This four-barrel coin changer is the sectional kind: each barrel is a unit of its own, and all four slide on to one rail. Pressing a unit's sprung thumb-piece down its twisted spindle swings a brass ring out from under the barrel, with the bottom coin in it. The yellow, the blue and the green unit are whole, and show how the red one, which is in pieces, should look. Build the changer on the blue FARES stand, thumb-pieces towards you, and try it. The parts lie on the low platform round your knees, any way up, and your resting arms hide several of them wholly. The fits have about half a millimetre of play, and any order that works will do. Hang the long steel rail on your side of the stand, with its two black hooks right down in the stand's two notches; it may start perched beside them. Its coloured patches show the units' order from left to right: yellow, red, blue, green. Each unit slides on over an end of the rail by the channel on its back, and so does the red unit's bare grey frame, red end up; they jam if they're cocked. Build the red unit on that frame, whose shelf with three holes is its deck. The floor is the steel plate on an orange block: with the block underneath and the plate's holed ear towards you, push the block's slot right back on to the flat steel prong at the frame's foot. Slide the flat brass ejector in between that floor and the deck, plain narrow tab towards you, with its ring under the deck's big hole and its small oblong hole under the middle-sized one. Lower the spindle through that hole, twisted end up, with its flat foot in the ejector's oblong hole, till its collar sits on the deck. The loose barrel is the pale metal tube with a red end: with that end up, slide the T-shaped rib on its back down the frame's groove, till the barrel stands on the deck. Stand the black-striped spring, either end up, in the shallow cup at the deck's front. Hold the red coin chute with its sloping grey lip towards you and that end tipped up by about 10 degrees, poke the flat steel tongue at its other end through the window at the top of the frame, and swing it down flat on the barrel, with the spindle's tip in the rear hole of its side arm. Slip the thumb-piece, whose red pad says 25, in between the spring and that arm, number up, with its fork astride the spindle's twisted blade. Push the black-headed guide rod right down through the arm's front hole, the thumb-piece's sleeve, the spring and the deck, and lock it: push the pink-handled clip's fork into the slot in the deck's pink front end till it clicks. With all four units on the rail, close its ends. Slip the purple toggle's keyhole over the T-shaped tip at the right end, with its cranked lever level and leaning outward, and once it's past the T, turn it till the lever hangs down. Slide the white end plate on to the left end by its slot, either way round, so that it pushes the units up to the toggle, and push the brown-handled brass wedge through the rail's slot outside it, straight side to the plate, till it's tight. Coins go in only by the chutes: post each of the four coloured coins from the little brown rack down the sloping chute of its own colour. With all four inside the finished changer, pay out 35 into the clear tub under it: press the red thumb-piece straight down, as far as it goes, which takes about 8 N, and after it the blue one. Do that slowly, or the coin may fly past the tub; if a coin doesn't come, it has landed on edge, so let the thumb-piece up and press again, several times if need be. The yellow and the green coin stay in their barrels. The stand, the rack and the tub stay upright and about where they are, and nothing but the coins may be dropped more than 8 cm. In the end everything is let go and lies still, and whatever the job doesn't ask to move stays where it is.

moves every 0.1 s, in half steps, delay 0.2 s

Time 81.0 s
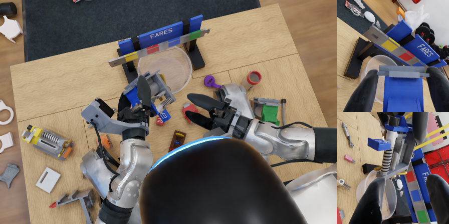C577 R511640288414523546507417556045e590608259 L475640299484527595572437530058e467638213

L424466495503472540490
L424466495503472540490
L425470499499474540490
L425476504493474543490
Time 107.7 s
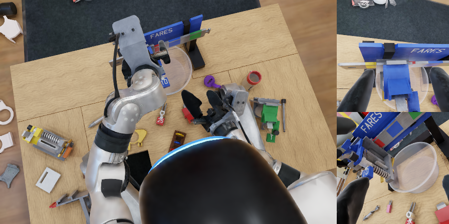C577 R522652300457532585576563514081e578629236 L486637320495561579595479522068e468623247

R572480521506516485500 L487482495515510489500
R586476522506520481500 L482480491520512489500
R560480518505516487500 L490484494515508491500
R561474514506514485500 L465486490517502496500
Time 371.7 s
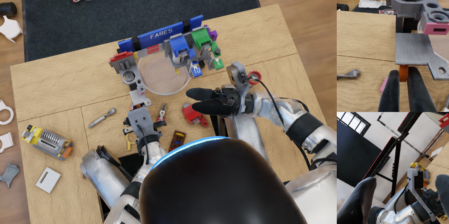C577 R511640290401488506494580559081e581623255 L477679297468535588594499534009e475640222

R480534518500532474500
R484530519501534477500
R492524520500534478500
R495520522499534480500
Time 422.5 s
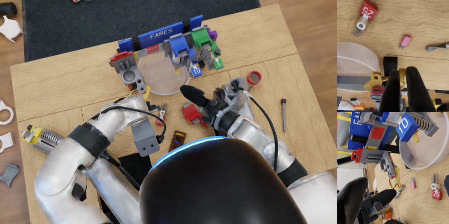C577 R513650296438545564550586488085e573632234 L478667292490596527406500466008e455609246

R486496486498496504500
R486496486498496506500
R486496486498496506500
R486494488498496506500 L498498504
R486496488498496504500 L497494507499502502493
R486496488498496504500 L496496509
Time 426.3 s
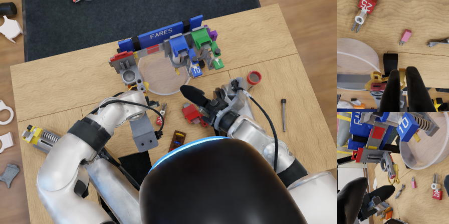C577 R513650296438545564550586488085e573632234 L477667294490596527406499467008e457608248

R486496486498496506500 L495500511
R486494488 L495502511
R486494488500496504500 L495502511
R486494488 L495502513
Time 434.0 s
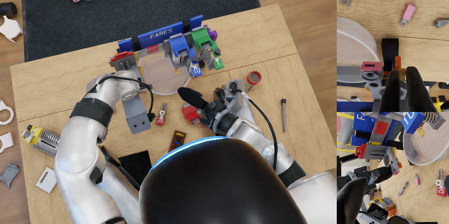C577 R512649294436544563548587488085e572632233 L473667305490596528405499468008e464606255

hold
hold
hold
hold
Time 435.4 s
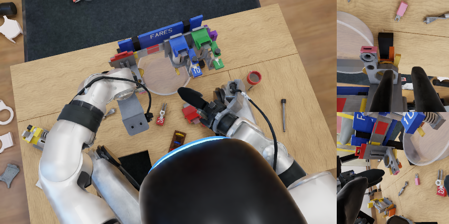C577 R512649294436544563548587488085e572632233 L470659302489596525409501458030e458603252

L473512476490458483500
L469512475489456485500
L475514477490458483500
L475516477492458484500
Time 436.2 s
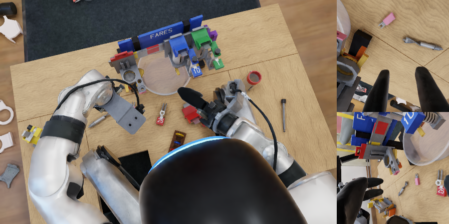C577 R512649294436544563548587488085e572632233 L461663295497599513442508419031e454607246

L489518495501456483500
L488518497502456484500
L487520499503456486500
L487520501505456489500
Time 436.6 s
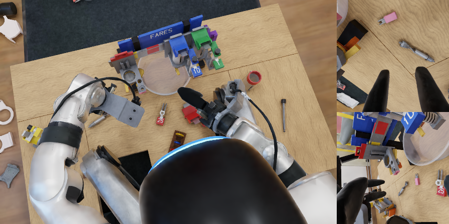C577 R512649294436544563548587488085e572632233 L459666294501599513464512407031e453609244

L483520499505454489500
L483520499504454491500
L482520497504454491500
L479522494503454493500
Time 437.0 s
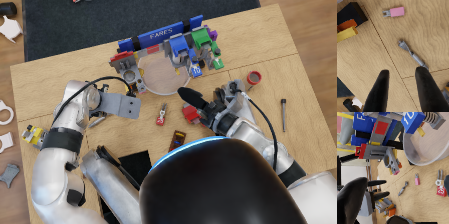C577 R512649294436544563548587488085e572632233 L456670294502599515488515402031e453612243

L479524489502456494500
L477524486502456496500
L476524484502456496500
L474526479501456498500
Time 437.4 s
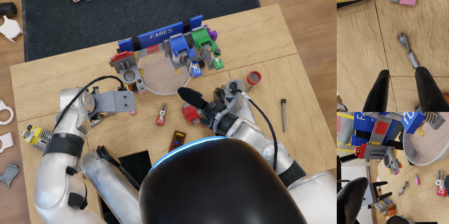C577 R512649294436544563548587488085e572632233 L452674293500599517515517403031e453614241

L475524477499458497500
L478520476498462499500
L480516479498470499500
L487516479498476499500
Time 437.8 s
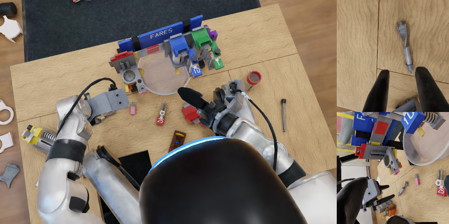C577 R512649294436544563548587488085e572632233 L446678289495599516541517410031e453617239

L490512481498482499500
L492512482496484500500
L493510484496486500500
L492512484497486501500
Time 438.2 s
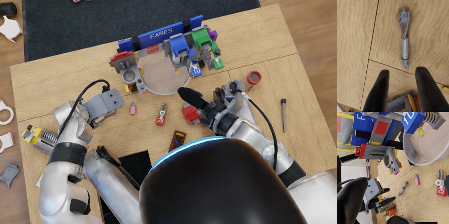C577 R512649294436544563548587488085e572632233 L444679286493599514550516415031e453618238

L490514481498486499500
L493510484498490499500
L497506490
L499504493
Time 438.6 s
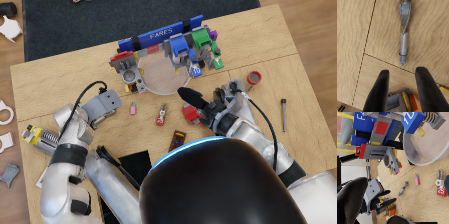C577 R512649294436544563548587488085e572632233 L443681285492599513556516418031e454619237

L500504494
L500504494
L500504494
L500504494
L500504494
L500504494
L502502494
L502502496
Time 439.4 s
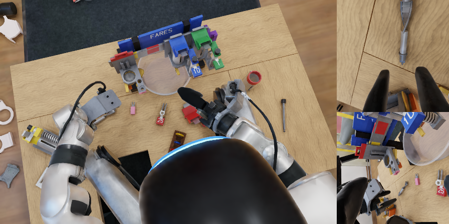C577 R512649294436544563548587488085e572632233 L443681284491599513557516419031e453619237

hold
hold
hold
L495516496498498499500
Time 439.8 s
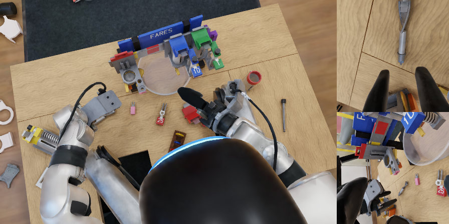C577 R512649294436544563548587488085e572632233 L443681284492599513557515419031e454619237

L491528496
L489534495496498498500
L491524496
L493518497
L493514501
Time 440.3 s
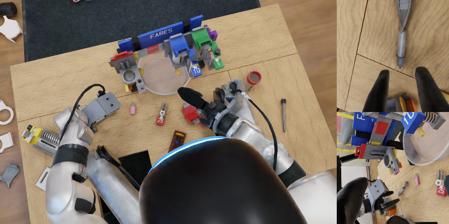C577 R512649294436544563548587488085e572632233 L442686283493599511558513419031e456621239

L496516505
L496512505
L497510503
L497512503
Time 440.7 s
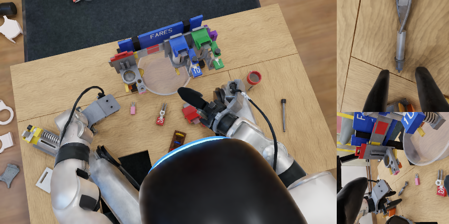C577 R512649294436544563548587488085e572632233 L441689283493599511558513419031e458621240

L498514506
L495508502
L494502500
hold
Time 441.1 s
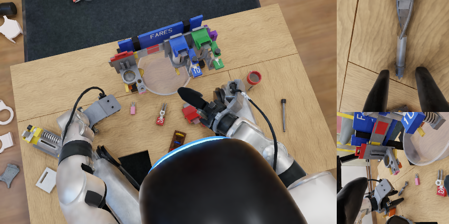C577 R512649294436544563548587488085e572632233 L441691284493599511558513420031e460622242

hold
L498500499497500501468
L498500499497500501468
L496500498497500501482
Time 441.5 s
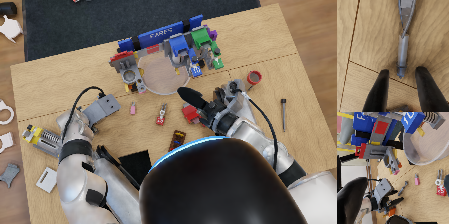C577 R512649294436544563548587488085e572632233 L441691284493599511558513420018e460622243

L498500499500502500491
L500500500500502500491
L500500500499502502491
hold
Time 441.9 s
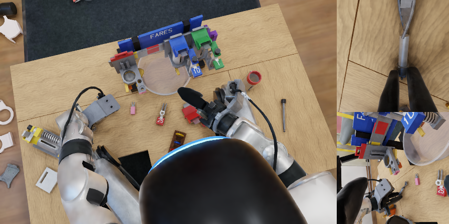C577 R512649294436544563548587489085e572632233 L441691284493599511558513420010e461622243

hold
hold
hold
L504470502500502500491
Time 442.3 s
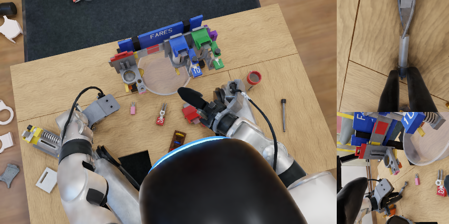C577 R512649294436544563548587489085e572632233 L441691283493599511558513420010e459621242

L507440503501504498491
L513438505502504496491
L549460518508514486491
L572476525511522479491
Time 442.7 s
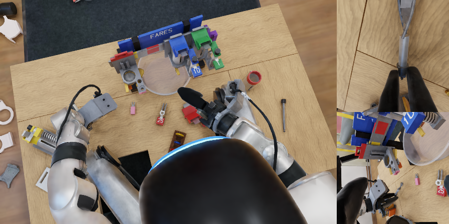C577 R512649294436544563548587489085e572632233 L440684284492599511557514419010e456620239

L560484522512520481491
R498492504511494494460 L562484523512522481491
R497486507524488488460 L569486522514524477491
R495486507524488488461 L559488520513518479491
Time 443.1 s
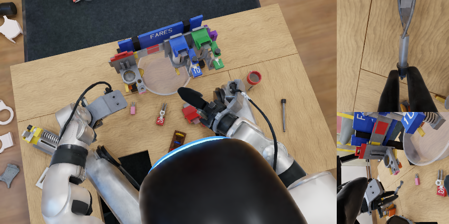C577 R512649295435543563550586492062e573632234 L452681287506598517546513412010e454620237

R493486506526486489479 L565486520516518476491
R491482505530482491491 L576484520520518473491
R494486504525486491500 L565484520518516477491
R494486504525486491500 L567480521521512476491
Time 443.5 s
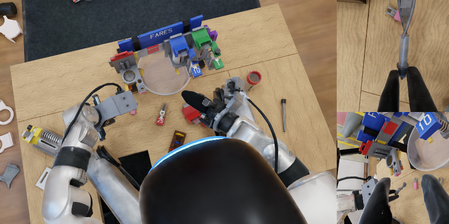C577 R511646295432538563555583509032e574631235 L461680289519596522539514409010e454621236

R493484506531484489500 L575476522525510471491
R493488506523488490500 L560480518519508475491
R494486508525488491500 L559472520522506472491
R493482512532484491500 L564466522526506468491
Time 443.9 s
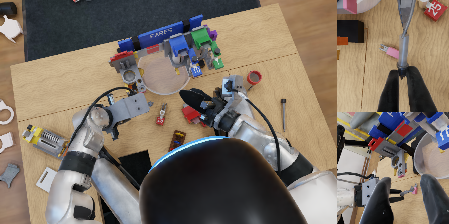C577 R509643296428531562558577528032e577630238 L473678291534589531534519408010e455624233

R492476514539480490500 L575456522531504461491
R489476515539482488500 L574448524533502462491
R490474513541482489500 L569440522534498460491
R490472513541482491500 L564436522534496460491
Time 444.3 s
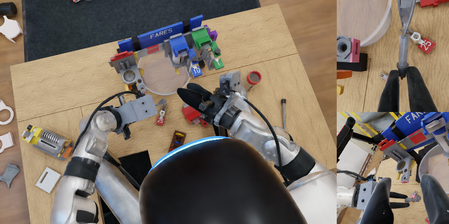C577 R508640297423523560557567548032e578629241 L483675293549577541536524410010e456626230

R493472512541480491500 L556428521532492459491
R494472510541480491500 L550426520532492459491
R494474508541480491500 L543422517530490458491
R493474506539480490500 L537420515530488458491
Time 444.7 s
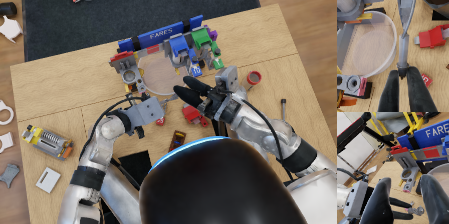C577 R506635298416514553552549569032e579628246 L493666295562557554546530416010e457629226

R494476504539478488500 L527416513527486459491
R495476502539478488500 L521414513527484459491
R497480501537478489500 L513416510525484460491
R500482500532480489500 L508424507523486464491
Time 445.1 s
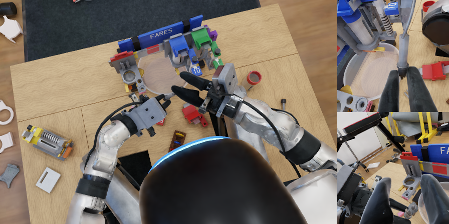C577 R504631298409508541542526587032e581625250 L499653297567530567561529426010e460633222

R502486501527486492500 L502436505518488471491
R501488503522488494500 L498446504514490476491
R503488503519490495500 L497454501513490479491
R502490505518492494500 L497458501512492481491
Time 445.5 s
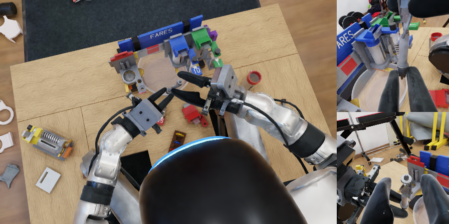C577 R504629296406508532533512594032e582623253 L499645298566514574570525433010e461634219

R504490506515494495500 L497464501509492482491
R503490508514496497500 L496466500509494484491
R503492508512496496500 L498470499508494486491
R505490504520488493500 L498476499506496490491
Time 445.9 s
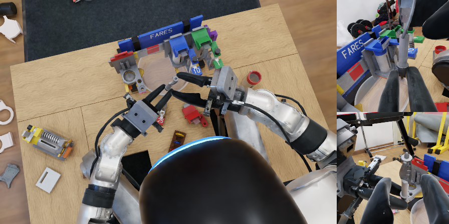C577 R504629295404509527527504596032e583622254 L499641298563506577575522437010e462635218

R507490499529482488500 L501482498505498493491
R506490502523488492500 L501486498504500495491
R503490508514496497500 L501488498
R504492512506500500500 L501490498
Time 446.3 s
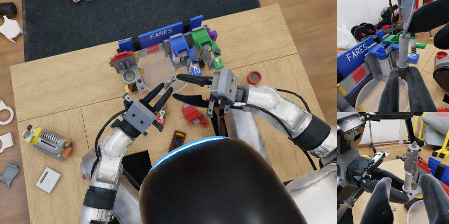C577 R504628294402511519518493598032e584620255 L499639298562504578576522439010e463635217

R504492512506502500500 L501492498
R504492512506504500500 L501492498
R504492512504504500500 L499492497
R504492512 L498492499
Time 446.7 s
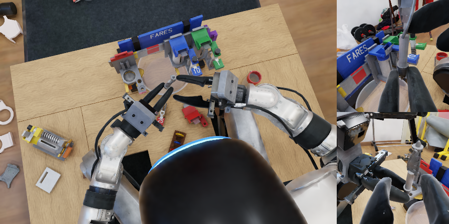C577 R504628294402511518517492598032e584620256 L499639298562503578576522439010e463635217

R504492512 L498492499
R504492512 L498492499
R504492512 L500492500
R504492512 L500494500
R504492512 L501494498
R504492512 L501494498
R503494510 L501496498
R501496507 L501496498
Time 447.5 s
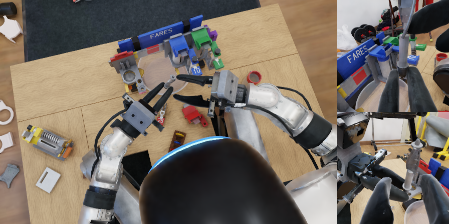C577 R504628294402511519518490598032e584620256 L499639298562503578576521439010e463635217

R500498504 L501496498
R500498504 L501496498
L501496498
L500496500
L500496500
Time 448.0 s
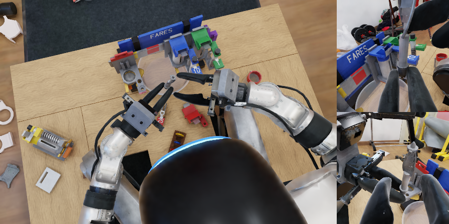C577 R504627295403511519518490598032e584620256 L499639298562503578576521439010e463635217

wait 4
R490504504499498508500
R480506507498496514500
R476506505496494516500
R478508500497494507500
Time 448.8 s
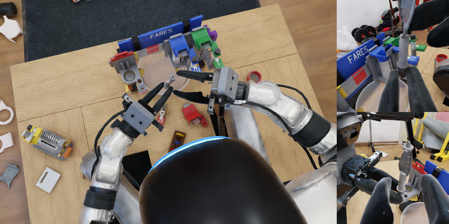C577 R503627296402507520519491598032e582621257 L499638298562502578576521439010e463635217

R481506499
R482504497
R482504497
R482504497
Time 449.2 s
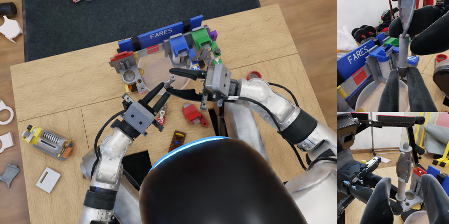C577 R499628297402504517517492598032e578624258 L499638298562502578576521439010e463635217

R481504499
R486504497
R492504494
R496502494
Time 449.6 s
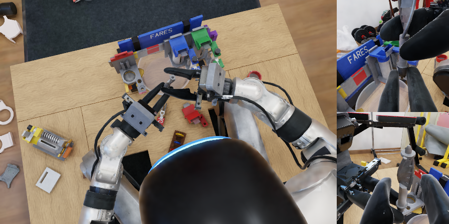C577 R497628298402504517517492598032e577624259 L499638298562502578576521439010e463635217

R496500494
R496500494
R496500494
R496500494
R496500494
R496500494
R496500494
R496500494
R498500495
R497498497
hold
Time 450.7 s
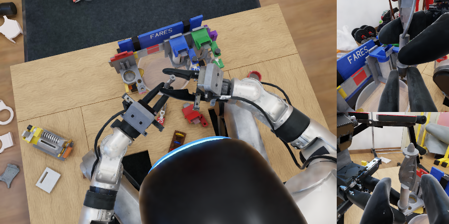C577 R497628297402504517517493598032e577625259 L499638298562502578576521439010e463635217

hold
R499498497499500502469
R499498497499500502469
R499498497500500500483
R500498500500500500491
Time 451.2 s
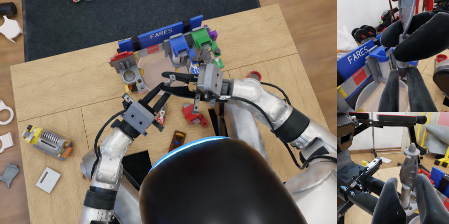C577 R496628297402504517517493598010e576625259 L499638298562502578576521439010e463635217

R500498500500500500491
R501500498500500500491
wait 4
L500500500500500500516
L500500500500500500516
L500500500500500500512
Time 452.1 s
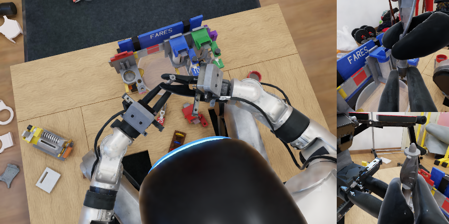C577 R496628297402504517517493598010e576625259 L499638298562502578576521439012e463635217

hold
hold
hold
hold
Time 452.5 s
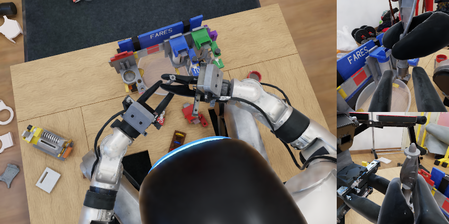C577 R496628297402504517517493598010e577625259 L499638298562502578576521439023e463635216

L490500487
L483500478
L478498476
L486494486
L487494488
L488498487
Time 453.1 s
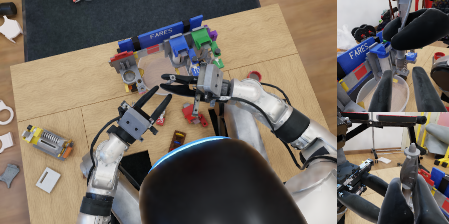C577 R496628297402504517517493598010e577625259 L496638294562502578576521439023e461635213

L486500486
L487498488
L487498488
L486498486
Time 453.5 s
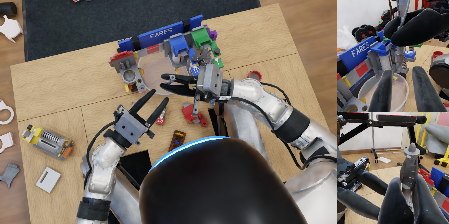C577 R496628297402504517517493598010e577625259 L494638292562502578576521439023e461634211

L489500491
L493498495
hold
hold
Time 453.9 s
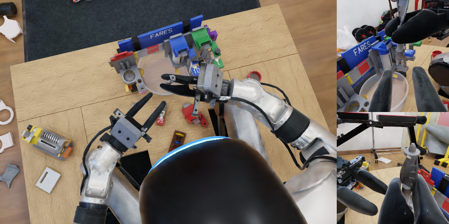C577 R496628297402504517517493598010e577625259 L493638291563501578576521439023e460633210

L496502500
L496504500
L497504501
L497504501
L497504501
L497504501
L497504501
L498502499
hold
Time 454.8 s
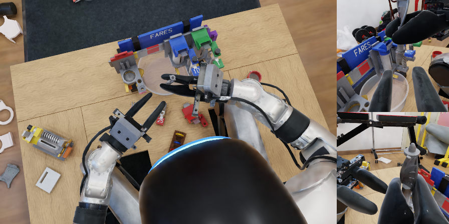C577 R496628297402504517517493598010e577625259 L493638291563501578576521439023e460633210

hold
R475504509491508507492 L485526509489500511540
R447510517480514511492 L473552519476502521540
R433528527474520506492 L460568523470502527540
